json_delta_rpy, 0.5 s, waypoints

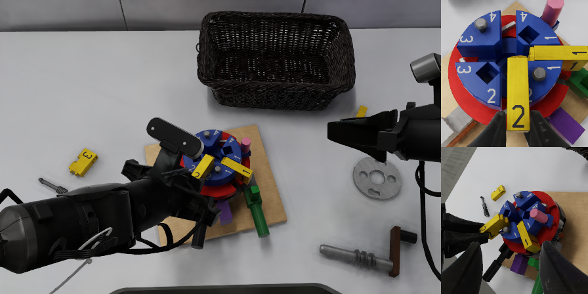R 274 -154 247, 36 82 -45, 52 -57 -63, 39. L 251 43 138, 54 -36 -76, -53 -85 2, 14. Camera -9 9 698, 50 -1 -87, -1 -100 1

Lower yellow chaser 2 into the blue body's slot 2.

{"right": {"position": {"x": -0.1, "y": 0.0, "z": -0.2}, "grip": 0.40}, "left": {"position": {"x": 2.3, "y": 9.7, "z": 3.4}, "rotation": {"roll": 0.7, "pitch": 0.0, "yaw": 1.5}, "grip": 0.00}}
